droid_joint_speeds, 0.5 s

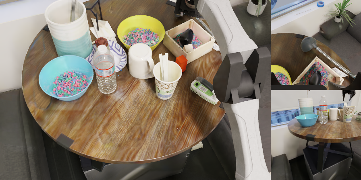R joints -14 142 149 -54 21 21, 568 -188 157, 53 -50 -69, -69 -72 0, 57. Camera -1 324 792, 50 -27 -82, -47 -88 0

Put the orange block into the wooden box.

[0.11, -0.25, -0.37, -0.52, 0.11, 0.98, 0.32]
